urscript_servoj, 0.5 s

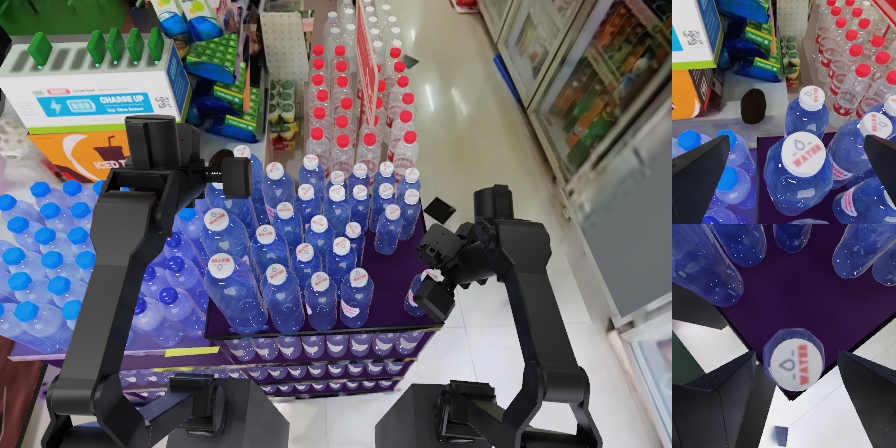R joints -4 70 60 -68 -21 -56, 231 -182 152, 21 35 -91, 82 -57 -3, 53. L joints -1 68 76 -44 0 -1, 352 223 311, 81 -1 -58, -1 -100 1, 86. Camera -85 -7 830, 53 1 -85, 3 -100 1
servoj([-0.0620, 1.2196, 1.0391, -1.1871, -0.3674, -0.9845]) # right
rq_move(97) # right
servoj([-0.0195, 1.1919, 1.3323, -0.7634, -0.0031, -0.0145]) # left
rq_move(0) # left

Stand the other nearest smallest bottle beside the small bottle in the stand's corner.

servoj([-0.0264, 1.2545, 1.1950, -1.2990, -0.3581, -0.9487]) # right
rq_move(98) # right
